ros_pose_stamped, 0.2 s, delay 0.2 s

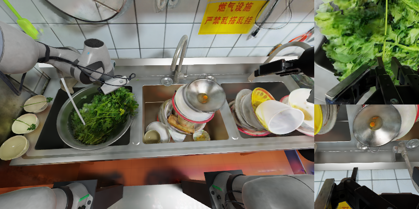R 353 -404 634, 51 2 -86, -1 100 1, 88. L 534 230 293, 1 8 -100, -59 80 6, 20. Camera 74 -3 937, 50 -6 -87, -6 -100 3
right_pose: {position: {x: 0.3529, y: -0.4041, z: 0.6337}, orientation: {x: -0.003, y: 0.964, z: 0.008, w: 0.267}}
right_gripper: {position: 0.0880}
left_pose: {position: {x: 0.5342, y: 0.2303, z: 0.2926}, orientation: {x: -0.311, y: 0.949, z: 0.036, w: 0.019}}
left_gripper: {position: 0.0200}

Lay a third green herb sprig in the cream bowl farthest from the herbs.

left_pose: {position: {x: 0.5343, y: 0.2318, z: 0.2897}, orientation: {x: -0.312, y: 0.949, z: 0.035, w: 0.021}}
left_gripper: {position: 0.0098}
